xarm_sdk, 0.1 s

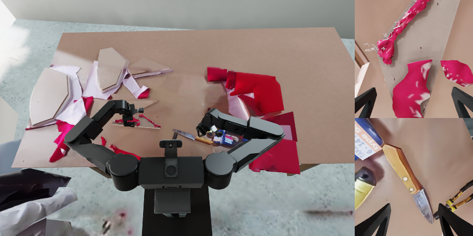R 289 -180 91, -19 22 -96, -66 69 30, 64. L 412 268 49, 1 -16 -99, -100 -10 1, 99. Camera -193 -36 1201, 47 1 -88, -1 -100 -2
right.set_servo_cartesian([288.7, -180.0, 90.9, 162.8, 0.7, -136.6])
right.set_gripper_position(542)
left.set_servo_cartesian([412.1, 268.2, 49.2, 179.6, -9.4, -84.3])
left.set_gripper_position(844)

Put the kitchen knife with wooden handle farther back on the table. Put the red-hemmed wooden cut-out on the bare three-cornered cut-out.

right.set_servo_cartesian([276.9, -177.5, 84.5, 172.3, 3.4, -122.2])
right.set_gripper_position(504)
left.set_servo_cartesian([413.4, 269.3, 51.5, 180.2, -9.1, -83.7])
